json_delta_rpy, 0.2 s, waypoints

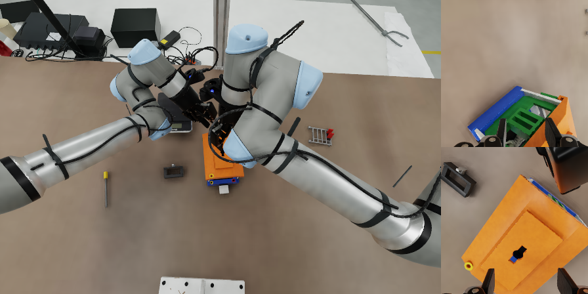R 510 -57 181, -25 4 -97, 69 -69 -21, 67. L 606 -1 124, -21 -60 -77, -24 -73 64, 44. Camera 255 -28 725, 40 -1 -92, 4 -100 3

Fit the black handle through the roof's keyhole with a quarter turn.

{"right": {"position": {"x": 1.0, "y": -3.3, "z": -1.2}, "rotation": {"roll": 0.1, "pitch": 0.1, "yaw": 0.5}}, "left": {"position": {"x": 0.0, "y": 0.0, "z": -0.1}}}
